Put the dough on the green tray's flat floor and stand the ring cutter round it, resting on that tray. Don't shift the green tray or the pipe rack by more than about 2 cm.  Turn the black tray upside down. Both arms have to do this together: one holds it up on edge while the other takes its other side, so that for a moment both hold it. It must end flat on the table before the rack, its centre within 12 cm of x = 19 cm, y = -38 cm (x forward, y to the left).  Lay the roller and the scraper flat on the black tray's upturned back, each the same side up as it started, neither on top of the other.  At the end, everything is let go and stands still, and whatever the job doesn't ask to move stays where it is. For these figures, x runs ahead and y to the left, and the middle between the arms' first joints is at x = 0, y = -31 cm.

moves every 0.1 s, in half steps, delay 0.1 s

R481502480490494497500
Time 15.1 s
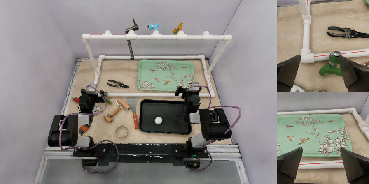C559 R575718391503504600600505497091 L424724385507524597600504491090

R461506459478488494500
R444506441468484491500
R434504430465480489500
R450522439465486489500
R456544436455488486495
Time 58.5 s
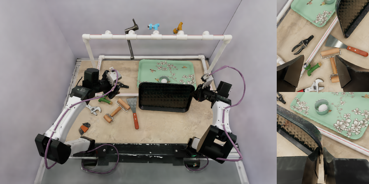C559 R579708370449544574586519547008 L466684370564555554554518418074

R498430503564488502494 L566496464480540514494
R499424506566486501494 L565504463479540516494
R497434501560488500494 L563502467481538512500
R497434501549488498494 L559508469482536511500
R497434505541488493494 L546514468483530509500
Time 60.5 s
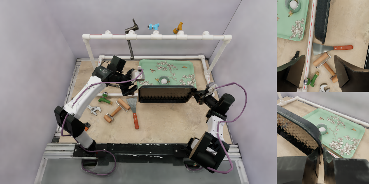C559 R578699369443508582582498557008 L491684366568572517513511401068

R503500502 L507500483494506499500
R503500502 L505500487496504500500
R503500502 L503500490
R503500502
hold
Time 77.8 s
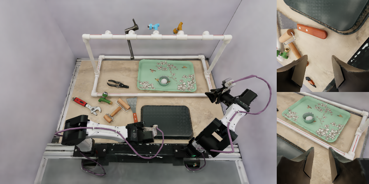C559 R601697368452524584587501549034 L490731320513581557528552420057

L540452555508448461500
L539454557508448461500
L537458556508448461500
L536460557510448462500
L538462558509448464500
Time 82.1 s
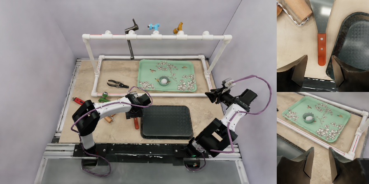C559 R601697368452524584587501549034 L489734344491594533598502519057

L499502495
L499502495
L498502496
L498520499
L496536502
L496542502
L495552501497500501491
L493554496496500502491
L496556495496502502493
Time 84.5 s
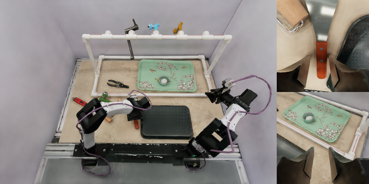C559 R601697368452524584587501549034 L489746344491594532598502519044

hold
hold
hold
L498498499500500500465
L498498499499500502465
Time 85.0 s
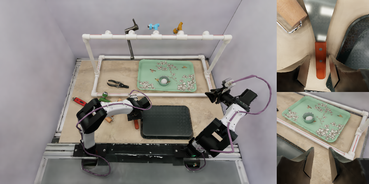C559 R601697368452524584587501549034 L489746345492594532598502519039

L498498499499500502476
L498498499499500502487
L498498499499500502487
L498498499499500502487
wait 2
L502472501
L500446500
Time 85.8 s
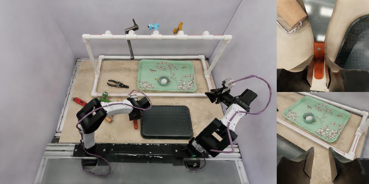C559 R601697368452524584587501549034 L489746344492594532598502519023

L510418499501510498490
L518396496502520497490
L527394493503534495490
L532398488504546493490
L540416479501556494490
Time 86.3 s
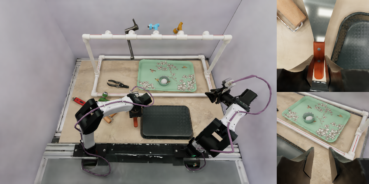C559 R601697368452524584587501549034 L491735345492594532599504511023

L544430472501560494490
L551442471501562494490
L557448473502564492490
L564458472501564489490
L570468473501564489490
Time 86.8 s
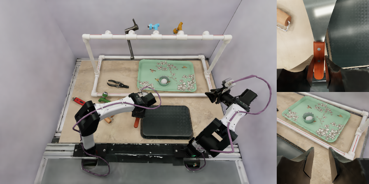C559 R601697368452524584587501549034 L497728340502595531597506477023

L574478471500562491490
L580486472500562491490
L585494472500562491490
L585496472500564491490
L587494473501564489490
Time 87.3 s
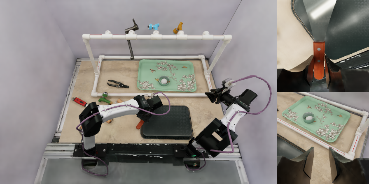C559 R601697368452524584587501549034 L507726335512596526583505444023

L591490474501564487490
L592490472502564485490
L592490472502564485490
L590492471499564486490
L591490469499564486490
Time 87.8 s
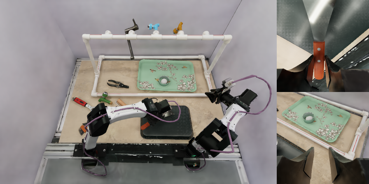C559 R601697368452524584587501549034 L518728330520596519557504418023

L587492469499564486490
L580496465498564487490
L569502468499558490490
L561508470499554490490
L546518476498538492490
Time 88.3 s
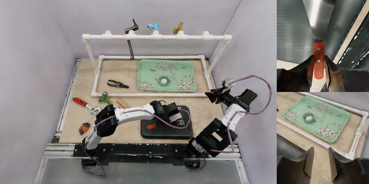C559 R601697368452524584587501549034 L530730326527596510526503403023

L537522480496524491490
L538518485497514489490
L539512488498510487490
L537512487499508486490
L533512487499506486490
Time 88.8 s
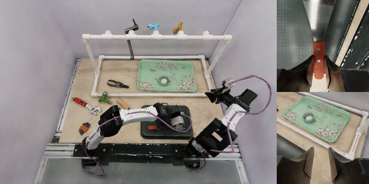C559 R601697368452524584587501549034 L532735324526596506515502401024

L530514487498504487490
L526518487497504489490
L523518488497504489490
L523520488497504489490
L521516487496504491490
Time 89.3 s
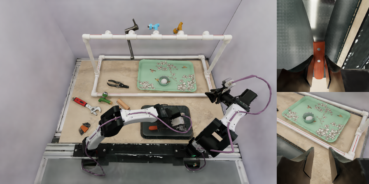C559 R601697368452524584587501549034 L533737324527596507514503401024

L523508488497504489490
L523504488497504489490
L523502488497504489490
L521502487496504491490
L521502487496504491490
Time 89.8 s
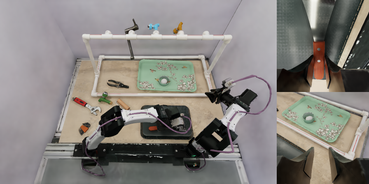C559 R601697368452524584587501549034 L533739324528596506514503401024

L519502488498504492490
L513502489497504494490
L508500493
L503498499
hold
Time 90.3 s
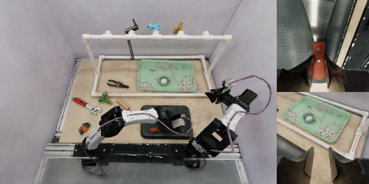C559 R601697368452524584587501549034 L536739322532595504512500401024

L500498504
L498498503
L498498503
L498498503
L498498503
L498498503
hold
L499494502502498501523
L499490502502498501523
L499484502502498501520
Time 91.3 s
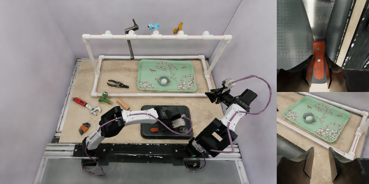C559 R601697368452524584587501549034 L536739322532595504512500401035

L498476503
L490442506
L484406512502494501500
L462398522501488498500
L438402529501482498500
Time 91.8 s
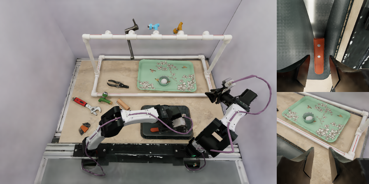C559 R601697368452524584587501549034 L535735322531595503512500401045

L415412537503476499500
L423432530503478499500
L422456527502478501500
L417478529501478503500
L404488535501474503500
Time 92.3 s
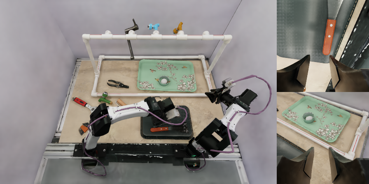C559 R601697368452524584587501549034 L524724328532595507521500402045

L427482535503476499500
L434474539506476494506
L440474537508478491506
L423482539506476494500
L436480535506478494500
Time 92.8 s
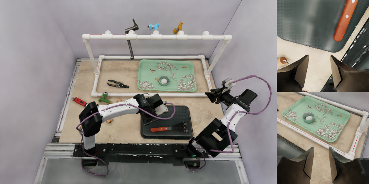C559 R601697368452524584587501549034 L509725333527596509533499406051

L439480539506478494500
L437482538506480494500
L422488541505478496500
L435486534505482496500
L437484533506482494500
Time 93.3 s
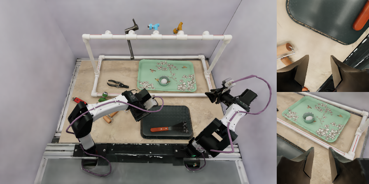C559 R601697368452524584587501549034 L494725340526596513546500411051

L436486532506484494500
L423490534505482496500
L437490531505484496500
L437488531505486496506
L436490528505486496506
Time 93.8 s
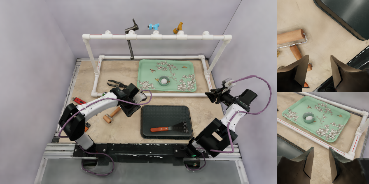C559 R601697368452524584587501549034 L481724347524595517557500418052

L422494532505484496500
L436492528505486496500
L444502526505488496500
L453512522505490496500
L452520519502488497500
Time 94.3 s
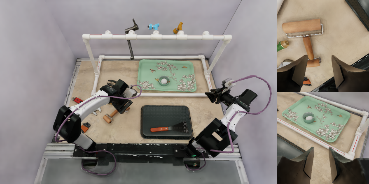C559 R601697368452524584587501549034 L468725353523595520566501425056

L456516521502488497500
L468508521505490496500
L484502512505496496500
L489506507505496496500
L491508504505496496500
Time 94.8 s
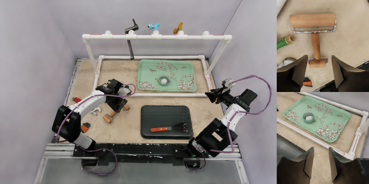C559 R601697368452524584587501549034 L460729356521595521571500429056

L490510506505496496500
L490508506504496498500
L491506508505496496500
L491508508504496498500
L490510506504496498500
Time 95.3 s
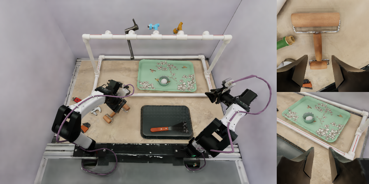C559 R601697368452524584587501549034 L459732356521595522572500431056

L494504503
L496502502
hold
hold
hold
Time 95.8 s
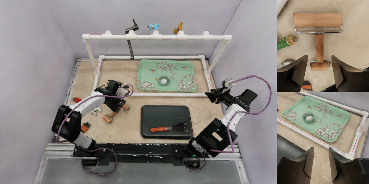C559 R601697368452524584587501549034 L458733357521595523573500432056

hold
hold
L500496500
L502494501
L502494501
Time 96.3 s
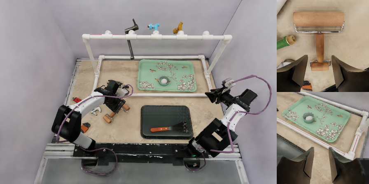C559 R601697368452524584587501549034 L457733357521595523573500432056

hold
hold
hold
hold
L499520497
L496540495
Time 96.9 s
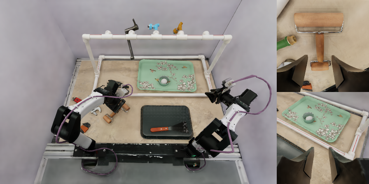C559 R601697368452524584587501549034 L458733357522594524573501432056

L496552495
L499554502
L503552511
L505556512
L504554509
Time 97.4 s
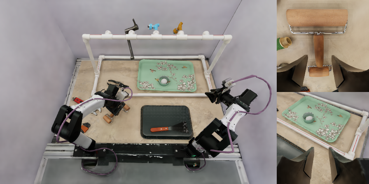C559 R601697368452524584587501549034 L457740356522594525573501432056

L504548509
L505532512499500502460
L504522509499500502460
L502516504497500501465
L499514502496500502488
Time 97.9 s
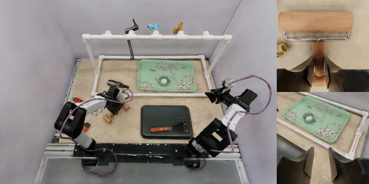C559 R601697368452524584587501549034 L457745357523594525573500432023

L499514502496500502488
L499514502496498502488
L499514502
L499512502
L497490501
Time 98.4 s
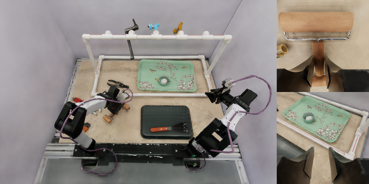C559 R601697368452524584587501549034 L458746357523594525573500432023

L497466501
L510424499496506502490
L526384499499512502490
L564370497502526501490
L594374489503538499490
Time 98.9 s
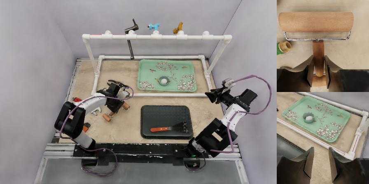C559 R601697368452524584587501549034 L459739358522595522572500431023

L604414474500540500490
L594456468496534502490
L584492470493528505490
L555502476492518507490
L563492485496518502490
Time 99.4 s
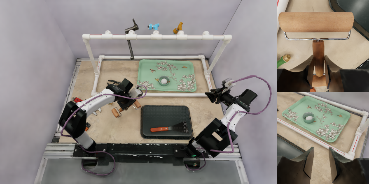C559 R601697368452524584587501549034 L478727355528594518554500416023

L574482491500520500490
L594478492503524499490
L577482491503520499490
L571486488500520500490
L570486489500522500490
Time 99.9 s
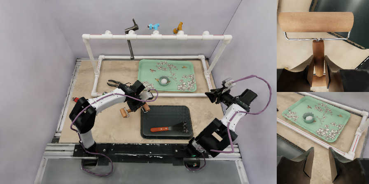C559 R601697368452524584587501549034 L492728353529595513543500410023

L590484491501526498490
L575484490501522498490
L574486482501522498490
L573484482500522500490
L590482484500526500490
